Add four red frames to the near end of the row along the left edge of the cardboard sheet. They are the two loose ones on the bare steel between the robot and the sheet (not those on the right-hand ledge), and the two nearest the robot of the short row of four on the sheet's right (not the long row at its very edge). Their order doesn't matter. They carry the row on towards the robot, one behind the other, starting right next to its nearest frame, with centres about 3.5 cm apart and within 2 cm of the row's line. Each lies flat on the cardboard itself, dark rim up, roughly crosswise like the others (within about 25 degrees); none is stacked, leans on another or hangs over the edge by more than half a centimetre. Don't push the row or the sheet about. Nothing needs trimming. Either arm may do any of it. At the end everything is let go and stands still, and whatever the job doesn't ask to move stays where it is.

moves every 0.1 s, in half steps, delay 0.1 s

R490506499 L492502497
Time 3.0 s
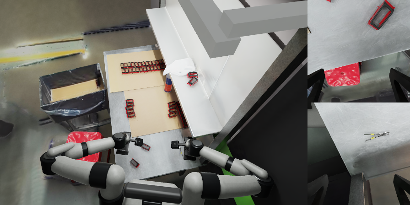C557 R557779342501600501511499599089e604691283 L461779348498600498493497400089e404690301

R484510498500502502500 L483504490
R453528493500502504500 L460506482500500500493
R435542490500504504500 L443508475500500500493
R405560495501510510500e474578567 L437512470498498500491e495454452
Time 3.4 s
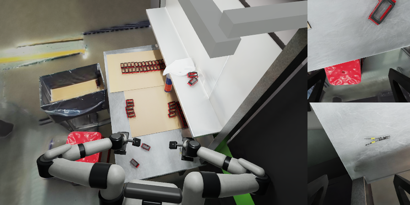C557 R552783341501600501513499599089e603696286 L457779348498600500493499400084e403687297

R392566507503516514500e462602568 L441514470496498500495e500458458
R404556546508528519500 L459502490500498502495
R416542583511540525500 L472496505
R455524611514548523500 L486500499
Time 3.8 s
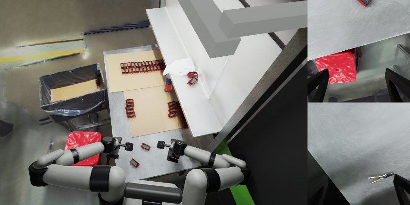C557 R534794347491599506529496596089e596717297 L448781342498600497494497400076e402681290

R469514612512548525500 L494502501
R481504618512548525500 L496502500
R486502620512548525500e440576520
R486498620514546525500e434564523 Le508488503
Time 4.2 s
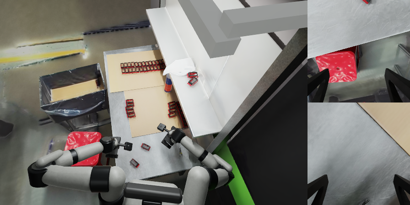C557 R530795372481596522561494579089e586738301 L447781342498600498494498400076e403680289

R490496626518546524500 Le510488503
R503494628520544524500 L502496504
R510494626522540524500 L507496507
R536492619526534518489 L501504494
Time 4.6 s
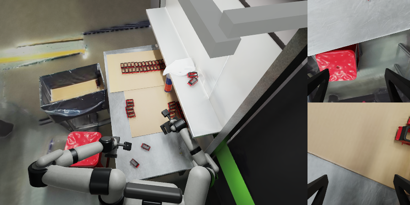C557 R530795397474588540584499555089e573749305 L445781343497600498494498400076e403679289

R549492608528528515490 L499504494
R550502583523520512491 L500502496
R547510566519516506500
R526516538512508503500
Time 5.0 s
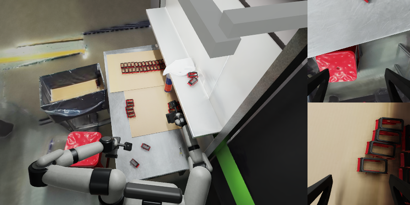C557 R539795417474577559592501539076e566751308 L446781342498600498494498400076e404678289

R510516519506502501500 Le508490503
R507506507 Le508490503
R509498505 L501496506
R507492507 L501496508
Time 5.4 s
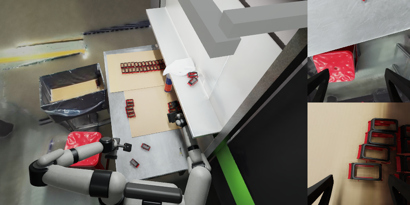C557 R540799420475575561593501537075e564751308 L446781342497600497494497400076e404677289

R507492507
R507490507 L500502496
R504494504
R502498502
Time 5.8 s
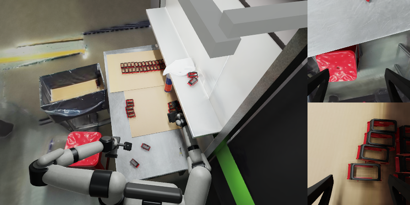C557 R540799420475575561593501537075e564751308 L446781343497600498494498400076e404677289

hold
hold
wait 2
R503512508500502500500
R504524518500504500500
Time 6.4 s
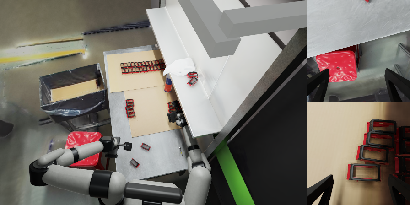C557 R541799420475574562593500537075e564751309 L446781342497600498494498400076e404677289

R500540518
R492540517500502502500
R491530513
R493522507
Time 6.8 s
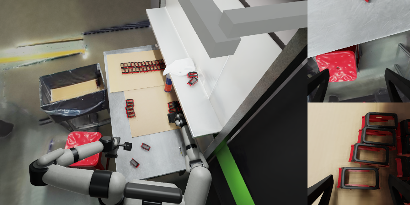C557 R542807423477575562594500535075e561751311 L446781342497600498494498400076e404677289

R492510505500500500495
R494502505500500500495
R494500503500500500491
R498500502500500500491
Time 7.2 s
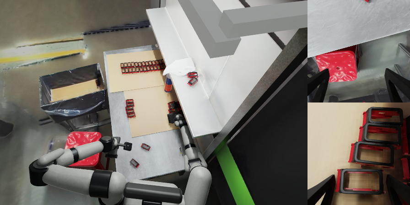C557 R541809424477575562594501534068e560750312 L446781342497600498494498400076e404677289

R498500500500500500491
R498500500500500500491
R496500500500500500491
R496498500500500500491
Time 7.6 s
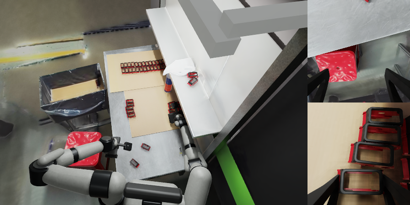C557 R541809424477575562594501534055e559750312 L446781342497600498494498400076e404677289

R498500500500500500495
R500488498500500500495
R502476496500500500495
R493448493500500500506
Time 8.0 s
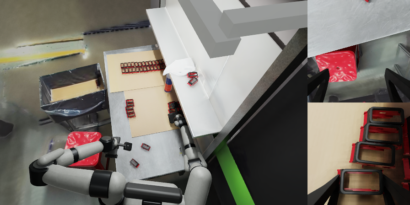C557 R540808424477575562594501535055e559750312 L446781342497600498494498400076e404677289

R489430487
R442448482500504500500
R401476478500506500500
R362500469498504504500
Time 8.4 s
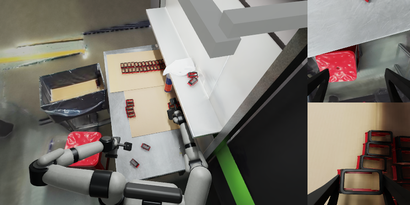C557 R536795423481574564595497532055e559751311 L446781342497600498494498400076e404677289

R354506468499504506500
R367498477500506504500
R367496479
R367498477498504502500
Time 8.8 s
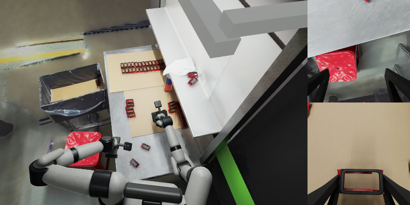C557 R508796418480574564596500529055e543756310 L446781342497600498494498400076e404677289

R371498478498506502500e393500490
R375502476498506502500e390494487
R373498476498506504500
R398508484
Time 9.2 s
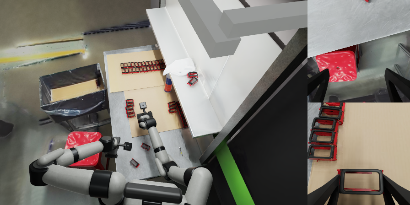C557 R484795414483574565597500526055e525755309 L446781342497600498494498400076e404677289

R425518489
R463524496e465488495
R488528497e475496492
R496518498
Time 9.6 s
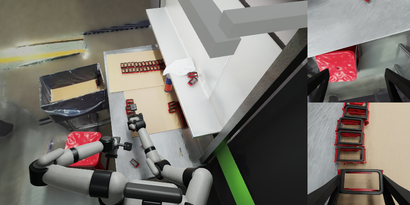C557 R472799412484574565597499524055e516751309 L446781342497600498494498400076e404677289

R494508497
hold
hold
hold
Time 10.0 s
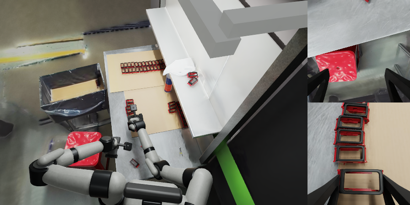C557 R472800412484574565597500524055e514751309 L446781342497600498494498400076e404677289

hold
R494514501
R492526501
R492538503
R493538509
R493524511
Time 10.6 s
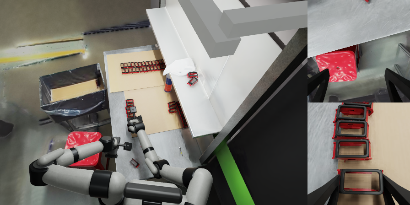C557 R470807412484575564597501524055e514749310 L446781342497600498494498400076e404677289

R493508513
R495502509
R498500504
hold
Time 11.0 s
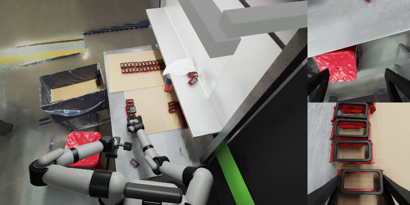C557 R469810414484575564597501524055e513746313 L446781342497600498494498400076e404677289

hold
hold
R500500500500502500528
R500498500500502500528
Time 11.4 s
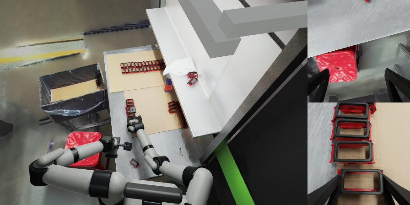C557 R469810414484575564597501524059e513746313 L446781342497600498494498400076e404677289

R502484498500500500518
R504472496
R510442495
R517428484
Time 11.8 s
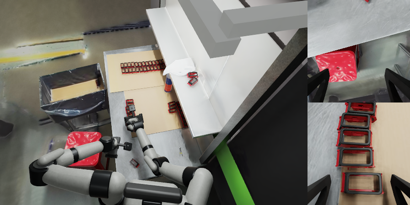C557 R469803414483574565597500525082e513747312 L446781342497600498494498400076e404677289

R566450500
R612482519
R643516526
R637514529498498496500
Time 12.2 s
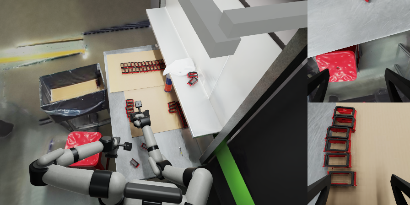C557 R483794416483574565597501524082e519752310 L446781342497600498494498400076e404677289

R630500535
R634498537502498498500
R636500535502498498495
R636502535500496500495
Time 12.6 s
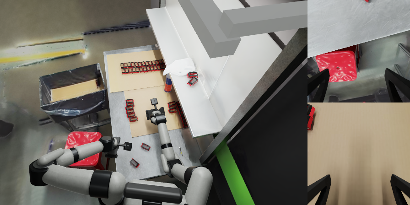C557 R509795423483575564597500526081e533754312 L446781342497600498494498400076e404677289

R634498537500498500495
R626496538e558472522
R601508526
R584514520500498498500
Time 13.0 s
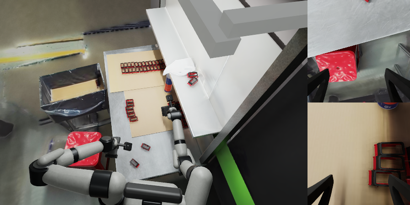C557 R533795430481574564596502527075e546750316 L446781342497600498494498400076e404677289

R551520511
R527524505
R508516501
R502508498
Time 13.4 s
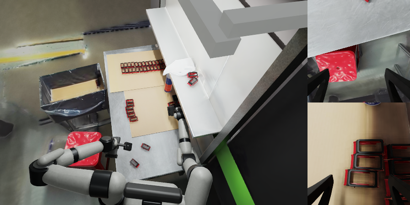C557 R542799432481574564596501528075e550747318 L446781342497600498494498400076e404677289

R504500500
hold
R502510502500504500500
R502520504500506500500
R500532504500508500500
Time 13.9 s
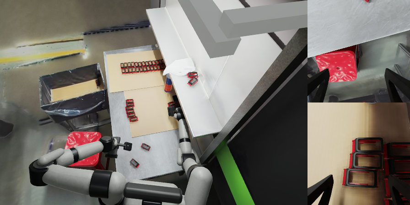C557 R543800432481575564596501527075e549747318 L446781342497600498494498400076e404677289

R492534505500508500500
R495526507
R495518507
R497508506
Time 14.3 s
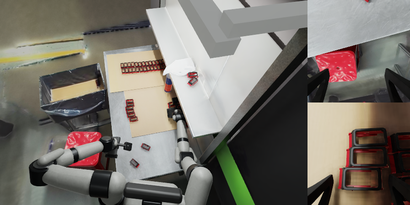C557 R542807433484575564597502523075e547745320 L446781342497600498494498400076e404677289

R499506506
R498506504500500498495
R500506500500500498495
R502504500500502500491
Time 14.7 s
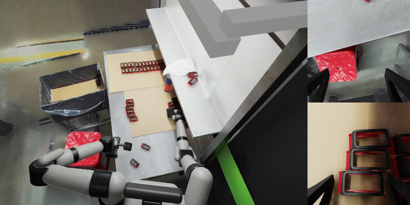C557 R542809434484575564597501523071e546743322 L446781342497600498494498400076e404677289

R502500500502502500491
R502502500500502500491
R502500500500500498491
R500498502500500498491
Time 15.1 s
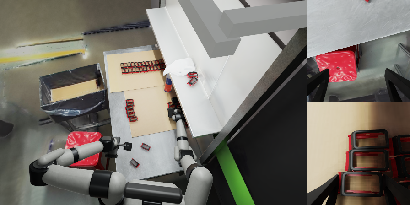C557 R542808434484574565597501523057e546743322 L446781342497600498494498400076e404677289

R502502500500502500491
R502504498500500500495
R498500500500500500495
R500498502500500500495
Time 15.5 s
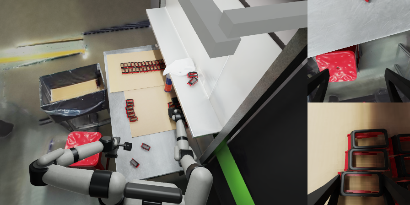C557 R542809434484575565597501523055e546743322 L446781342497600498494498400076e404677289

R500486500500500500506
R499478494
R489444489
R484430477
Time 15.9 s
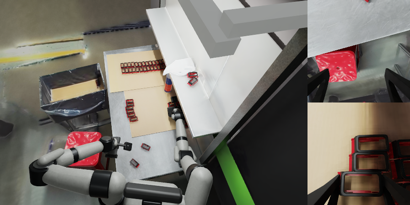C557 R540804434485575565597500523055e545745320 L446781342497600498494498400076e404677289

R440456460
R402486447
R375512436
R365512439496498504500
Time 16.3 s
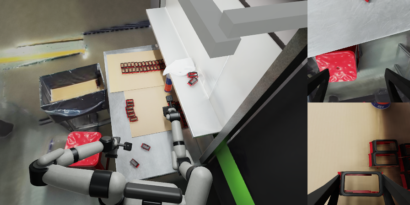C557 R528795426487574566597497523055e542753313 L446781342497600498494498400076e404677289

R372500446
R374498446
R376496448
R376496448
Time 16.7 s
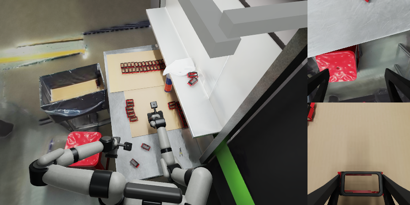C557 R502796415485575565597499524055e530758306 L446781342497600498494498400076e404677289

R382502445
R387498451
R408514461
R429522471e447494475
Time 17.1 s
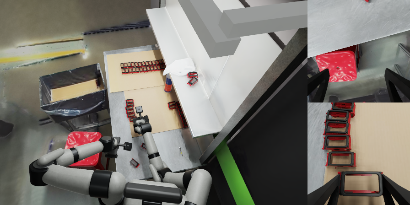C557 R479795405484574565597500524055e518759301 L446781342497600498494498400076e404677289

R464526485e462496480
R477526492
R492516499
R498502504
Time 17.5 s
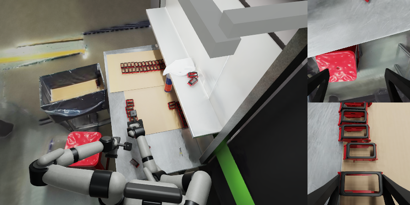C557 R472801402485575564597500523055e512758297 L446781342497600498494498400076e404677289

R498498502
R498498502
hold
hold
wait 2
